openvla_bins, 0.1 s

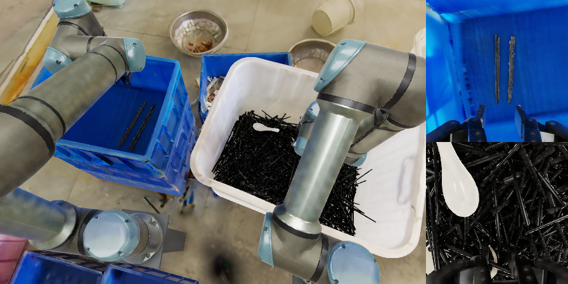R 391 2 1174, 7 37 93, -67 71 -23, 27. L -316 -208 888, 6 37 93, -93 -32 19, 41. Camera 1463, -7 -37 -93

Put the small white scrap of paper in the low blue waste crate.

128 128 127 128 128 128 71 128 128 128 128 128 128 116
